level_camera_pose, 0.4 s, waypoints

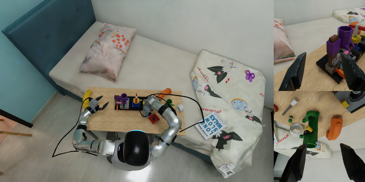R 172 966 437, 38 87 31, -66 1 75, 58. L -212 964 458, 68 5 73, 72 14 -68, 60. Camera 1226, 2 87 48, 100 -2 0
R543742359538587531434501575058 L447741365568505573572514432060

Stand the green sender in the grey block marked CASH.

R561749365545587521456501590059 L448741362578500562562500422060
